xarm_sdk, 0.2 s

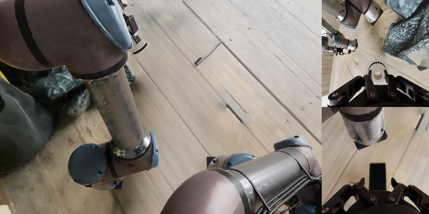R -40 -436 43, 4 10 -99, 92 -40 0, 87. L 489 148 144, -46 -53 -72, 32 65 -68, 43. Camera -43 -3 859, 34 4 -94, 6 -100 -2
right.set_servo_cartesian([-40.2, -436.0, 42.6, -179.8, -5.9, 66.3])
right.set_gripper_position(846)
left.set_servo_cartesian([489.4, 147.8, 143.8, -136.4, -7.3, 146.7])
left.set_gripper_position(417)

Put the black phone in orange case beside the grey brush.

right.set_servo_cartesian([-40.2, -436.0, 42.6, -179.8, -5.9, 66.4])
right.set_gripper_position(848)
left.set_servo_cartesian([499.9, 120.3, 109.7, -147.1, -9.4, 145.5])
left.set_gripper_position(31)
